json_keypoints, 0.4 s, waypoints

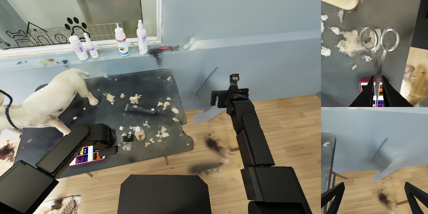R 598 -259 180, 82 -6 -56, 1 -99 12, 99. L 376 241 61, 0 2 -100, -98 -18 0, 13. Base. Camera 217 26 709, 50 0 -87, 1 -100 0
{"right": {"points": [499.5, -252.2, 247.7, 597.5, -200.3, 172.6, 598.9, -318.4, 187.3]}, "left": {"points": [375.9, 239.1, 180.5, 359.5, 238.1, 60.5, 392.4, 244.3, 60.6]}, "base": [0.0, 0.0, 0.000]}

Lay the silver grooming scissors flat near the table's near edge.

{"left": {"points": [365.9, 178.3, 174.7, 354.7, 176.5, 54.8, 374.3, 180.4, 54.6]}, "base": [-0.5, -0.2, 0.001]}
